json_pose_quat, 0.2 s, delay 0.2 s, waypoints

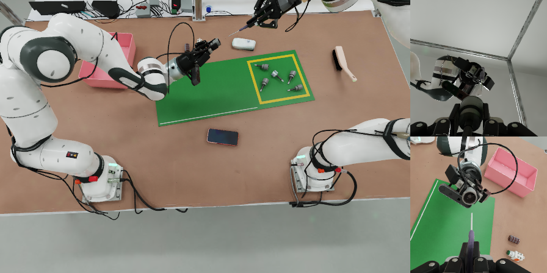R 457 -179 438, 4 69 -72, 90 29 33, 10. L 428 -44 369, 15 -83 53, 97 2 -25, 30. Camera -174 26 1018, 31 -2 -95, -4 -100 1
{"right": {"position": [0.457, -0.179, 0.438], "rotation": [0.183, -0.496, -0.783, -0.327], "gripper": 0.010}, "left": {"position": [0.428, -0.044, 0.369], "rotation": [0.581, 0.251, 0.415, -0.654], "gripper": 0.030}}

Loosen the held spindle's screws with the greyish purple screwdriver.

{"right": {"position": [0.456, -0.189, 0.368], "rotation": [0.256, -0.472, -0.784, -0.313], "gripper": 0.000}, "left": {"position": [0.433, -0.042, 0.370], "rotation": [0.646, 0.290, 0.390, -0.589], "gripper": 0.000}}
